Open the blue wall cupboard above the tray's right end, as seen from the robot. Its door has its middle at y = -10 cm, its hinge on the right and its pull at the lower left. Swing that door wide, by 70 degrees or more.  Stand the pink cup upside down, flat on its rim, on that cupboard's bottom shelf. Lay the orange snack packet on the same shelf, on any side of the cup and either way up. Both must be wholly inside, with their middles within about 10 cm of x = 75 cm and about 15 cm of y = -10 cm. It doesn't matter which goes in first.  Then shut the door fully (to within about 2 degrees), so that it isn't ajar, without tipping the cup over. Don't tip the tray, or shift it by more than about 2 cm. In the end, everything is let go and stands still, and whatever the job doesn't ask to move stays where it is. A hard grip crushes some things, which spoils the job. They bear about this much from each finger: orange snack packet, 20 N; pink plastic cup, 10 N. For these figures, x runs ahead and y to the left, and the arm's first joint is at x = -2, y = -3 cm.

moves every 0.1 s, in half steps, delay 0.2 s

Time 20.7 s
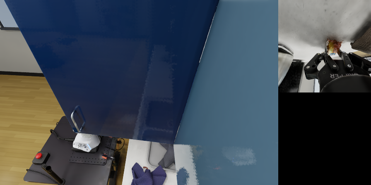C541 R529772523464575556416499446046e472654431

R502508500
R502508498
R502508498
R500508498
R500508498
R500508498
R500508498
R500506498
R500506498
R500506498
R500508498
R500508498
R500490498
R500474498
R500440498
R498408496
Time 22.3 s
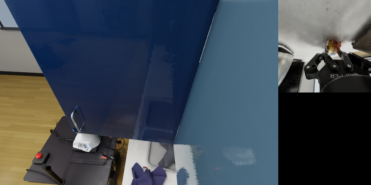C541 R529772524464574556416500446046e472654431

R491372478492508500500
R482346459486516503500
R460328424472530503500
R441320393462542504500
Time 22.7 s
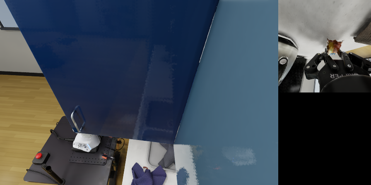C541 R533761525468575558414503449046e468648430

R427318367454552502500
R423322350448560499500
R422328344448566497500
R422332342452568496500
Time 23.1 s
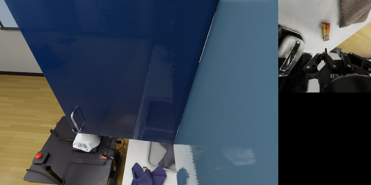C541 R530736515478584550406495467046e454629425

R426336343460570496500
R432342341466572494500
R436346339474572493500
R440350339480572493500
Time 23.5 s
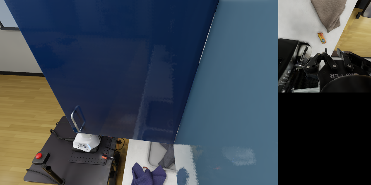C541 R526711497496593536400496499046e430613418

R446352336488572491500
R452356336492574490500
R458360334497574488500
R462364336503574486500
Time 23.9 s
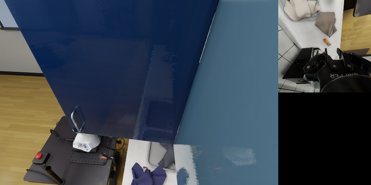C541 R524688478514595527405505531046e408608411

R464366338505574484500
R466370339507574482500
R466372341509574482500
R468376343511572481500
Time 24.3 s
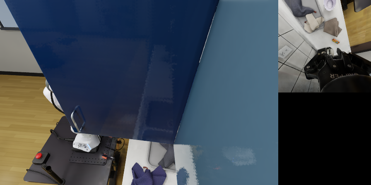C541 R526665457533592522422513561046e389608408

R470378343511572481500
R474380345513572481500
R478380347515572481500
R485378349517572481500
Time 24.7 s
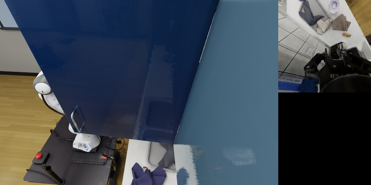C541 R526644436551585513449518584046e377611410

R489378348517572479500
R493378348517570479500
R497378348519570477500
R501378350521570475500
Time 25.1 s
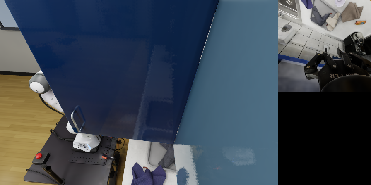C541 R527624414564577499481516597046e372614415

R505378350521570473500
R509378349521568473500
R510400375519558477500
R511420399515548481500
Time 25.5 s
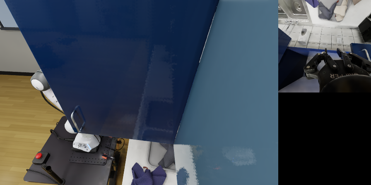C541 R528605391572567483515508598046e375613420

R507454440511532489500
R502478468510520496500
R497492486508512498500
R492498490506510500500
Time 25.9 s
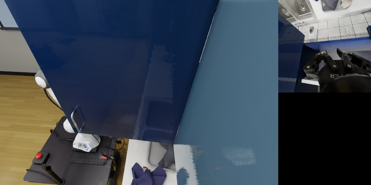C541 R531595380573563474532502595046e380612422

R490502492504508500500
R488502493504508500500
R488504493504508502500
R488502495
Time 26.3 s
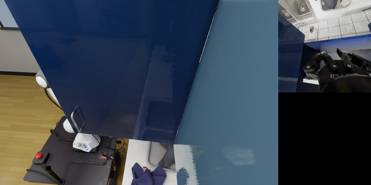C541 R531595379573563473534501594046e381612422

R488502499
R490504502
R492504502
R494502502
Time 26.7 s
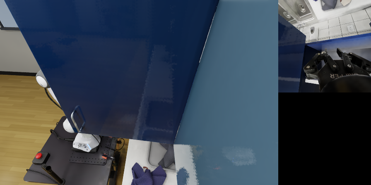C541 R530595378573563472536499593046e381612423

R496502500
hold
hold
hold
